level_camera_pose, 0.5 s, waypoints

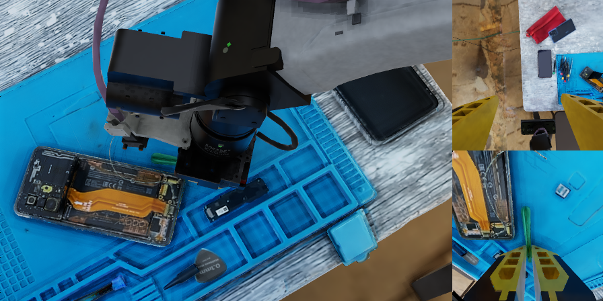R -17 649 209, -15 99 -3, 20 6 98, 7. L -467 360 -16, -22 89 41, 88 0 48, 94. Camera 667, 0 95 32, 100 0 0
R496662302485599497520506598007 L383590246478589541588500548094

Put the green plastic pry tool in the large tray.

R496655301485599496519507598002
